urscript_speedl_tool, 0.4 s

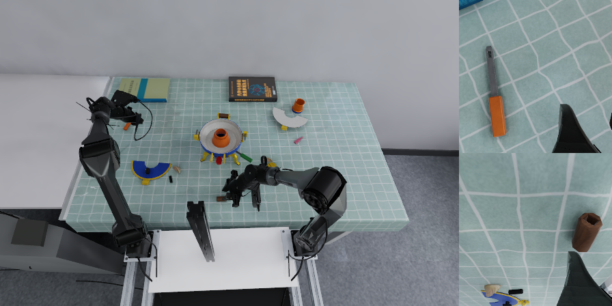R 1 913 366, -50 87 -2, 3 0 -100, 30. L -406 870 707, 22 87 43, 90 -1 -44, 34. Camera 968, 1 85 52, 100 -2 0

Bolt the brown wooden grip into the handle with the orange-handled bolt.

speedl(in_tool([0.000, 0.000, 0.000, 0.00, 0.00, 0.00]), a=5) # right
rq_move(176) # right
speedl(in_tool([-0.061, -0.091, 0.010, 0.10, 0.00, -0.16]), a=5) # left
rq_move(168) # left
